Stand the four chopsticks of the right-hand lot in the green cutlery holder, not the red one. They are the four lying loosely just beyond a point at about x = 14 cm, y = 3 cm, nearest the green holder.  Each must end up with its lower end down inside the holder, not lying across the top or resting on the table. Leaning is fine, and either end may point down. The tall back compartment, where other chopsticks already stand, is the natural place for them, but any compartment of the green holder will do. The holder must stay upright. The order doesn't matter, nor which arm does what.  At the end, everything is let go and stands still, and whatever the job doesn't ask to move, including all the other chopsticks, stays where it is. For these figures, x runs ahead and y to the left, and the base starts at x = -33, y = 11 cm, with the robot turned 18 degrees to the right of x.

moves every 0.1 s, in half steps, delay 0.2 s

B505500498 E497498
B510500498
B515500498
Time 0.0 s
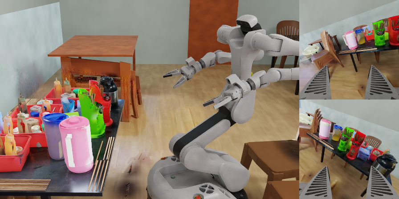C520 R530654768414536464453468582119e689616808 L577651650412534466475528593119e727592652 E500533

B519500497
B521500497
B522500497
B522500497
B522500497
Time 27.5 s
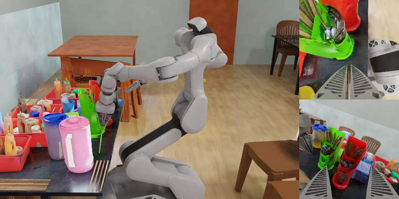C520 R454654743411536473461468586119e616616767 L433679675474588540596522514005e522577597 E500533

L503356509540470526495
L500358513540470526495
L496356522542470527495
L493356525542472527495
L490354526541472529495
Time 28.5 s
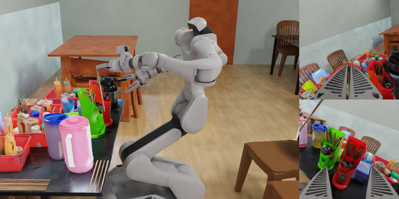C520 R454654743411536473461468586119e616616767 L427600687416516552554526580005e554578581 E500533

L444418561534484520495
L431454557525488516495
L429474558519492512495
L442488539515494506495
L464494529509496505495
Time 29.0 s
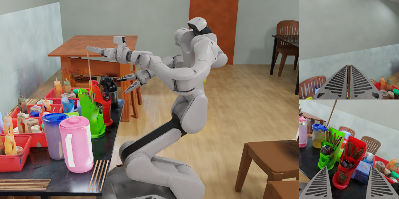C520 R454654743411536473461468586119e616616767 L412582698408489538536513592005e534589589 E500533

L483496514
L494500505e498514506
Le504510501
hold
hold
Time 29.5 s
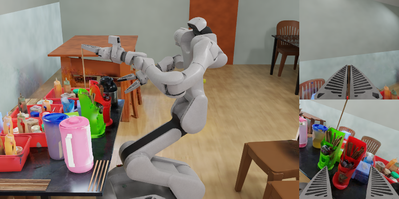C520 R454654743411536473461468586119e616616767 L407581702408485536535509593005e526595595 E500533

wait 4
L501514498
L503530497
L504564493502502501495
L503588488503502503495
L505620483503498503495
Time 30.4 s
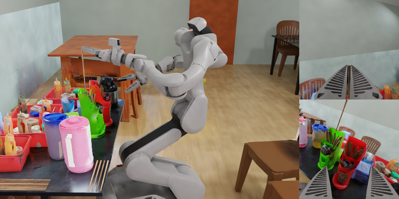C520 R454654743411536473461468586119e616616767 L408586701408484536535511593005e528600596 E500533

L509638484503496503495
L513648485504492501495
L517648486504488501495
L516640488502486499495
L517632491502486499496
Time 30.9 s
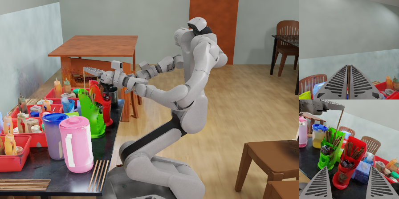C520 R454654743411536473461468586119e616616767 L409615697408480532530511595005e533614600 E500533

L515602492502490499495
L510584495502494499495e522550532
L505548497e521536521
L506534502
L504510501
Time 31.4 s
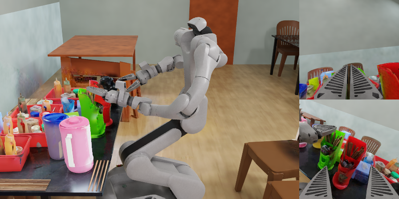C520 R454654743411536473461468586119e616616767 L412641695405479524522511597005e536629609 E500533

hold
hold
hold
hold
hold
L502500501500500500514
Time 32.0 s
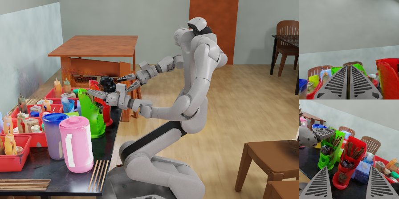C520 R454654743411536473461468586119e616616767 L412644695405480523522511597005e537631610 E500533

L500500500500500500513
L500500500500500500511
hold
hold
hold
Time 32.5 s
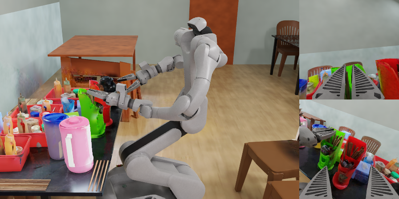C520 R454654743411536473461468586119e616616767 L413644695405479523522511597017e537631610 E500533

L509496498
L518494495
L535490487
L549488483
L566482474499500498510
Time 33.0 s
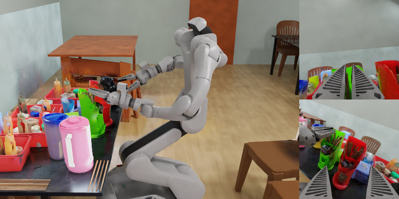C520 R454654743411536473461468586119e616616767 L416642694405479523522510597017e541630607 E500533

L577476466499500498510e569488450
L581472457499500498517e580480447
L586478455499500496513
L576476454499500498519
L565476457498498499514
